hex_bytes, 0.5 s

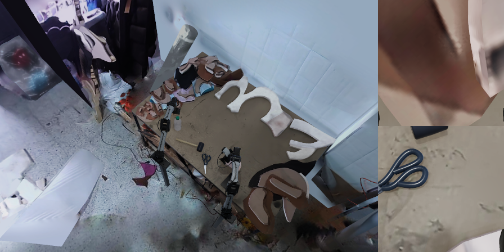R 326 2328 871, -49 76 43, 67 1 74, 98. L -162 2508 1434, 3 98 18, 99 -1 -12, 97. Camera 2525, 0 89 45, 100 0 0

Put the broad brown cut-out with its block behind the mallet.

80080080080080080000081F8117E77FE82180115F
